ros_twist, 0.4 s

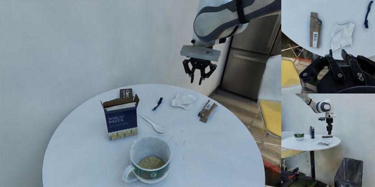R 592 -257 113, 2 0 -100, 100 3 2, 29. Camera 434 443 508, 45 -70 -55, -85 -52 -3

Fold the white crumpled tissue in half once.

twist: {linear: {x: -0.001, y: 0.000, z: 0.003}, angular: {x: 0.00, y: 0.02, z: -0.01}}
gripper: {position: 0.029}
